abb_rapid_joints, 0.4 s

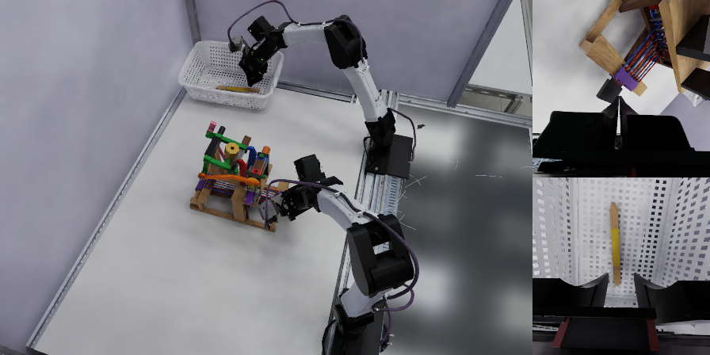R joints -23 128 103 -30 -17 -26, 514 -480 57, 61 6 -79, 13 -99 2, 45. L joints -55 87 54 -29 -20 -99, 233 19 89, 54 -17 -82, 61 -59 52, 0. Camera 126 621 1074, 16 -55 -82, -96 -28 -1
T_ROB_R: MoveAbsJ [-22.7,128.1,102.6,-30.5,-16.8,-26.0], vmax, fine, tool0;
T_ROB_R: g_MoveTo 44.5;
T_ROB_L: MoveAbsJ [-54.7,87.0,54.1,-28.5,-20.3,-98.9], vmax, fine, tool0;
T_ROB_L: g_MoveTo 0.0;

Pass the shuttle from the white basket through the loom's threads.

T_ROB_R: MoveAbsJ [-22.3,129.6,102.9,-28.5,-19.4,-25.7], vmax, fine, tool0;
T_ROB_R: g_MoveTo 43.6;
